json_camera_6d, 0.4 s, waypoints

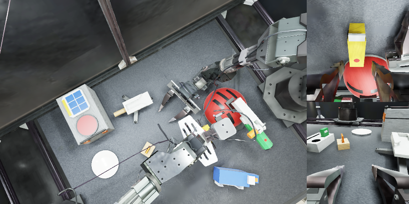R 46 49 735, -72 69 6, -68 -73 13, 49. L 164 104 659, 39 -6 92, -50 -85 15, 46. Camera 753, 0 -17 -99
{"right": {"position": [0.046, 0.049, 0.735], "rotation": [-0.131, -0.052, -0.990, -0.676, -0.726, 0.128], "gripper": 0.049}, "left": {"position": [0.164, 0.104, 0.659], "rotation": [-0.775, 0.516, 0.365, -0.497, -0.854, 0.152], "gripper": 0.046}}

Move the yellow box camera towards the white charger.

{"right": {"position": [0.044, 0.046, 0.731], "rotation": [-0.122, -0.057, -0.991, -0.668, -0.734, 0.124], "gripper": 0.050}, "left": {"position": [0.163, 0.106, 0.663], "rotation": [-0.778, 0.515, 0.360, -0.495, -0.855, 0.155], "gripper": 0.046}}
